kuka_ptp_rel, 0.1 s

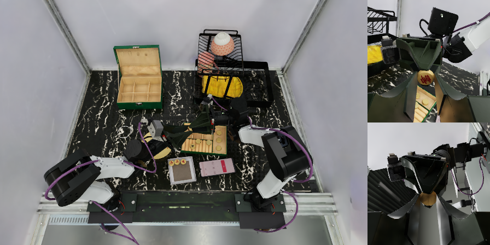R joints 22 95 41 57 -75 106, 235 -27 233, -11 99 1, -23 -2 -97, 25. L joints -50 80 19 81 9 -17, 222 -8 240, 49 -81 33, -87 -44 21, 25. Camera -163 -6 950, 51 1 -86, 0 -100 -1

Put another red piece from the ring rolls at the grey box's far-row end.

R: GRIP(45.1)
L: PTP_REL {A1 0.00, A2 0.00, A3 0.00, A4 -0.07, A5 0.00, A6 0.00}
L: GRIP(16.2)
